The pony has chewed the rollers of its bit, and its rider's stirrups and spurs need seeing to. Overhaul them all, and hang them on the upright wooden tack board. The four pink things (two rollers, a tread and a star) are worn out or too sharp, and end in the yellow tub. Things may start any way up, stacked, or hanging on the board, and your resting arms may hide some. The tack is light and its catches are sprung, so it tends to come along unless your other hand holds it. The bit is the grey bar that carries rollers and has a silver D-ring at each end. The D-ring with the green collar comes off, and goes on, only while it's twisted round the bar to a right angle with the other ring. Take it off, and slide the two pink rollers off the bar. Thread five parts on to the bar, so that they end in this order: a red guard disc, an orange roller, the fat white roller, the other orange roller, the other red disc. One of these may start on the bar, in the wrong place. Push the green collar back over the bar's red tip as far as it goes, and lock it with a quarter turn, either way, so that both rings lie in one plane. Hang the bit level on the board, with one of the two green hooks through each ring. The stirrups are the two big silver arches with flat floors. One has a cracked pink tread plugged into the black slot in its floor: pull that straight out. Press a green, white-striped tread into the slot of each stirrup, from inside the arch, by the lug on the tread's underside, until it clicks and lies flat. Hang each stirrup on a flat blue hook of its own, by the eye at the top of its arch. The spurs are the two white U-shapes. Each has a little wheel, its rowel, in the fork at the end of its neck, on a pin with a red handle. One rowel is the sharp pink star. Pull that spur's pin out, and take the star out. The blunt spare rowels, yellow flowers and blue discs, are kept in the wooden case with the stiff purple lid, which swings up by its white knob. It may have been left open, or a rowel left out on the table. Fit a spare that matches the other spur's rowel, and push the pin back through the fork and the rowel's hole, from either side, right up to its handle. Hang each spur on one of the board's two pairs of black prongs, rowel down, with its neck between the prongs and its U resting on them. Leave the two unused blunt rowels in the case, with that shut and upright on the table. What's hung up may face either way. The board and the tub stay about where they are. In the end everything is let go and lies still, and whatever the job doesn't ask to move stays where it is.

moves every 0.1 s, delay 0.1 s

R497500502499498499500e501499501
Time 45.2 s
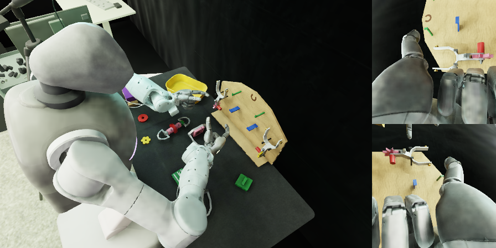C551 R534693407493489599422439488095e498656289 L522690442586495450545552573096e403650465

R490501507496494495500e505495504
R482502513493489490500e509489508
R475505516489484486500e513484511
R472510514486481483500e515479513
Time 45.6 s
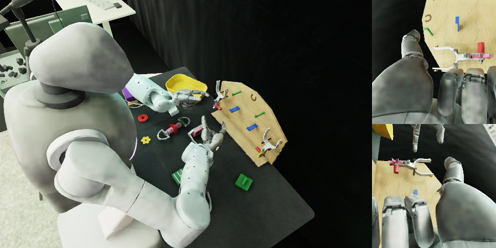C551 R529694410483496598418445484095e500654290 L522690442586495450545552573096e403650465

R474515508483479479500e515474514
R481521500480478476500e515470514
R491525490478480474500e514467513
R502526480477482472500e512464511
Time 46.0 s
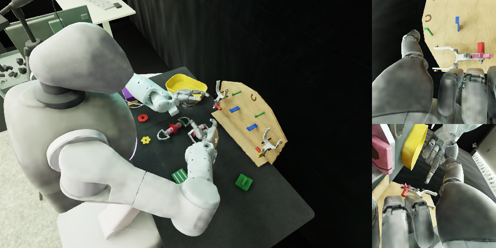C551 R518703413456537582411469466095e507641297 L522690442586495450545552573096e403650465

R514525473476484472500e510464510
R524521468477486473500e507465508
R531514466480489476500e504468506
R532508468484492480500e502473503
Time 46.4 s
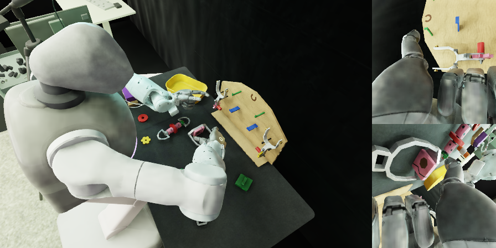C551 R524713400464578551413491452095e511626301 L522690442586495450545552573096e403650465

R526504475488495485500e501480502
R516501485493497491500e500488501
R506500495498499497500e500496500
hold
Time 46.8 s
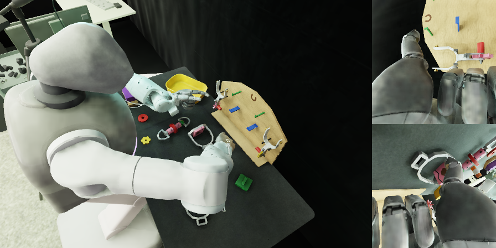C551 R534715391477591536415500447095e511619302 L522690442586495450545552573096e403650465

hold
hold
hold
R499505502500500500465
R498510504500499500465
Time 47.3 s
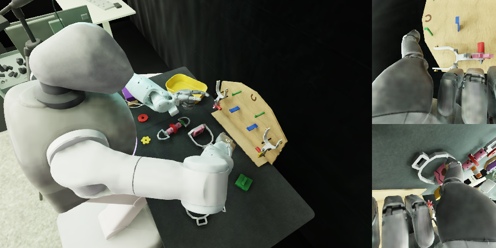C551 R534716391477591536415500447083e511619302 L522690442586495450545552573096e403650465

R499506503500499500490
R499505503
R499508504
R499507504
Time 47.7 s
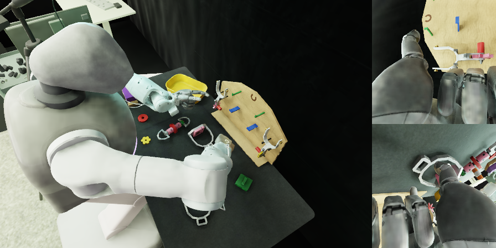C551 R533719393477591535416500446058e511621304 L522690442586495450545552573096e403650465

R499505504501499500500
R498506503
R498507503
R499504502
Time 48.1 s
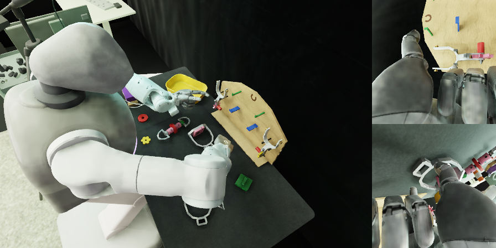C551 R533722394477591536416500445058e512624306 L522690442586495450545552573096e403650465

R499503502
R499504502
R499505502
R499504502
